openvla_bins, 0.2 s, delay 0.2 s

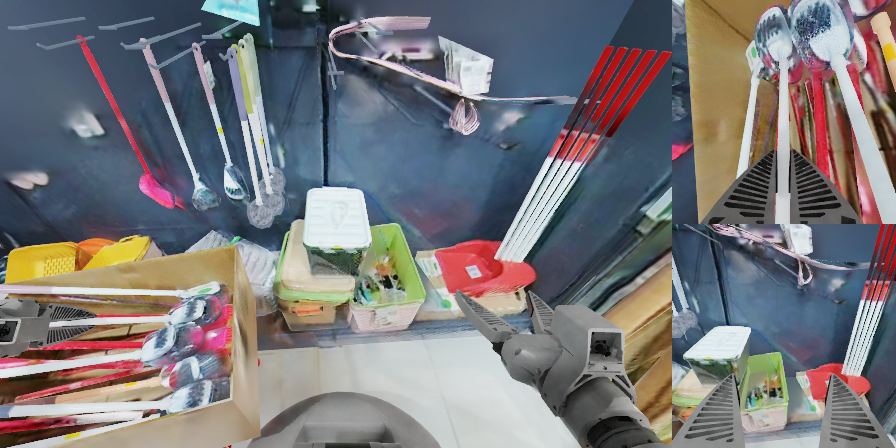R 295 136 504, 3 -33 94, 100 1 -3, 119. L -580 227 631, 12 27 96, 1 96 -27, 16. Base. Camera 825, 0 -75 -66

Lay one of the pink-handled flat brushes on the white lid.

128 128 128 128 128 128 252 127 116 112 142 139 119 0 128 128 128
